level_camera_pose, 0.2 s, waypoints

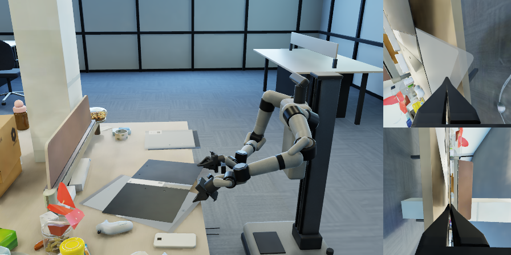R 40 793 1610, -91 5 -41, -5 -100 -1, 2. L 14 822 1330, -67 73 14, 71 68 -15, 0. Base. Camera 834, 0 34 94, 100 0 0
R510698652409505459495400499002 L503706583433573514571568485000 B500500500

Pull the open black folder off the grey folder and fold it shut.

R510687651409503459496400500000 L504707583435574514573567485000
